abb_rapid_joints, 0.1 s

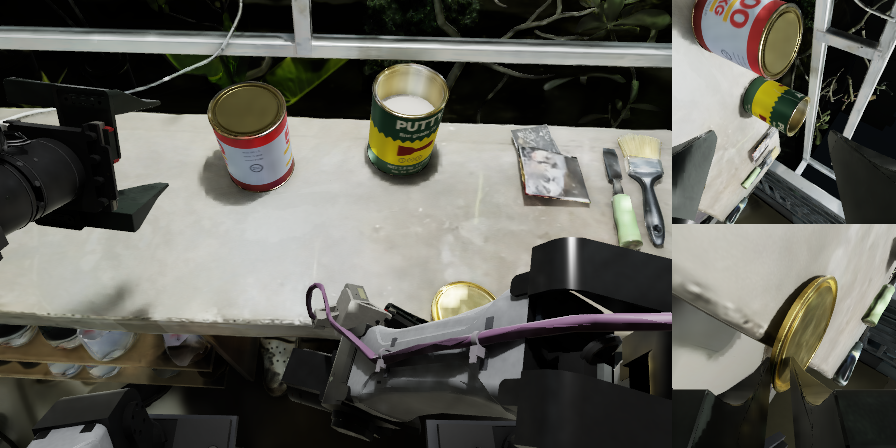R joints 73 97 32 -44 48 24, 145 -152 16, 65 -42 -63, 54 -33 78, 14. L joints 9 47 47 -36 14 -81, 278 200 241, 82 -11 -57, 56 -7 82, 87. Camera -9 -7 586, 50 2 -87, 2 -100 -1
T_ROB_R: MoveAbsJ [73.5,97.3,32.2,-44.2,48.3,24.4], vmax, fine, tool0;
T_ROB_R: g_MoveTo 13.7;
T_ROB_L: MoveAbsJ [9.2,47.2,47.1,-35.5,13.5,-80.6], vmax, fine, tool0;
T_ROB_L: g_MoveTo 86.6;

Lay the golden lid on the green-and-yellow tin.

T_ROB_R: MoveAbsJ [73.6,95.1,33.9,-48.9,47.3,24.8], vmax, fine, tool0;
T_ROB_R: g_MoveTo 0.0;
T_ROB_L: g_MoveTo 86.8;
